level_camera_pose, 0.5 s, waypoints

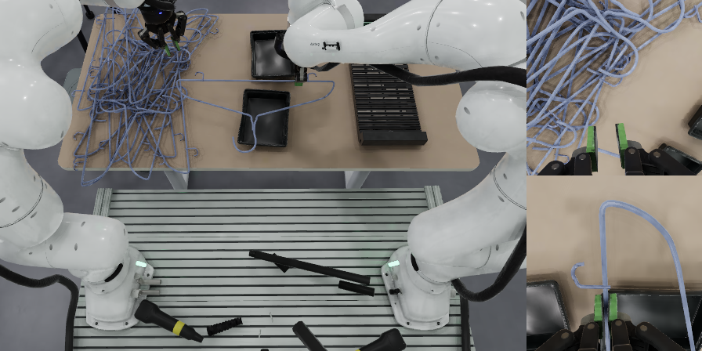R 98 850 687, 0 100 0, -1 0 -100, 4. L -259 796 756, 7 100 -1, 85 -6 53, 20. Camera 945, 0 91 42, 100 0 0
R525713422500600500499500400004 L435699439507600499585494553020

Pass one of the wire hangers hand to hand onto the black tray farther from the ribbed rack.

R532720419500600500499500400000 L425701442504600497598497518020
